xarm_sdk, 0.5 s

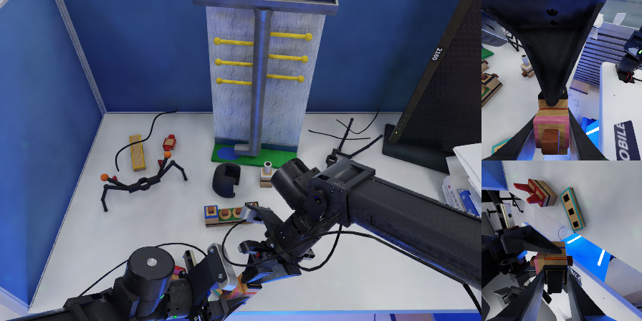R 210 -33 137, -28 58 -77, 18 -75 -63, 31. L 200 -8 112, 24 -87 -44, -94 -31 11, 31. Camera -2 2 703, 65 -3 -76, -3 -100 1
right.set_servo_cartesian([210.2, -33.0, 136.9, -140.4, 6.0, 18.3])
right.set_gripper_position(299)
left.set_servo_cartesian([199.7, -8.4, 112.1, 165.9, -63.3, -58.9])
left.set_gripper_position(299)

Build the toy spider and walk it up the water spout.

right.set_servo_cartesian([211.4, -32.4, 139.1, -140.0, 5.8, 18.3])
right.set_gripper_position(561)
left.set_servo_cartesian([202.1, -8.0, 113.2, 166.0, -63.3, -58.4])
left.set_gripper_position(0)
